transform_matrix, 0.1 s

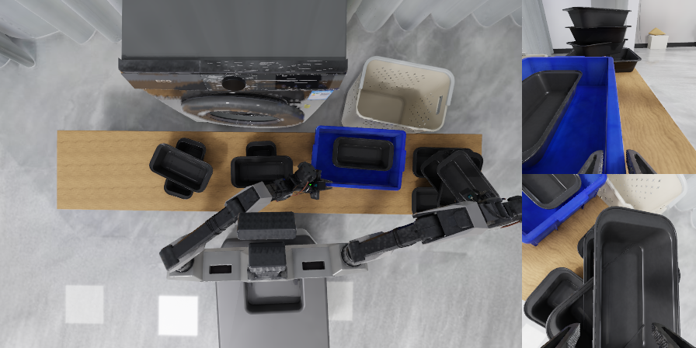R 177 -703 572, 26 -25 -93, 55 -75 36, 51. L 227 -269 388, -9 -86 -49, -99 11 -1, 13. Camera 298 -15 1600, -1 2 -100, -4 -100 -2
right matrix: 0.789 0.554 0.265 0.177 0.611 -0.750 -0.252 -0.703 0.059 0.360 -0.931 0.572; gripper: 0.051
left matrix: -0.062 -0.994 -0.090 0.227 -0.491 0.110 -0.864 -0.269 0.869 -0.010 -0.495 0.388; gripper: 0.013

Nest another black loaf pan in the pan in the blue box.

right matrix: 0.794 0.551 0.256 0.174 0.604 -0.762 -0.234 -0.701 0.066 0.340 -0.938 0.567; gripper: 0.052
left matrix: -0.061 -0.994 -0.091 0.225 -0.496 0.110 -0.861 -0.269 0.866 -0.007 -0.500 0.386; gripper: 0.000
